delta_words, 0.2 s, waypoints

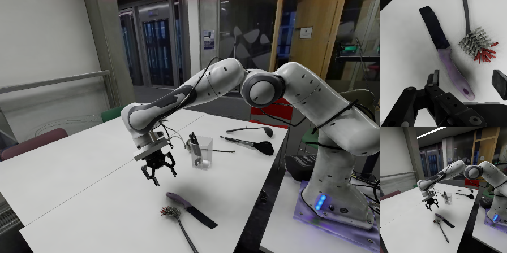R -125 524 616, 41 87 -28, -88 30 -36, 72. Camera 657, -2 41 91, 100 5 0

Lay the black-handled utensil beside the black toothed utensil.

R left 8 up 16 away 29 tipaway 13 cw 4 close 1
